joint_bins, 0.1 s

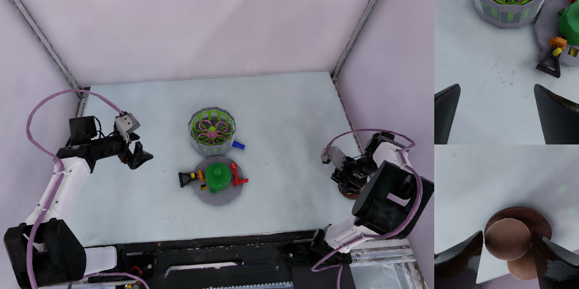R joints -35 93 56 -54 -15 -95, 218 -455 42, 13 22 -97, 85 -52 0, 51. L joints 5 81 58 -29 49 44, 344 225 177, 48 -72 -50, -83 -55 -1, 83. Camera -91 5 923, 49 -2 -87, -7 -100 -1

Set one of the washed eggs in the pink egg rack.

128 126 135 119 128 128 138 128 128 128 128 128 128 254
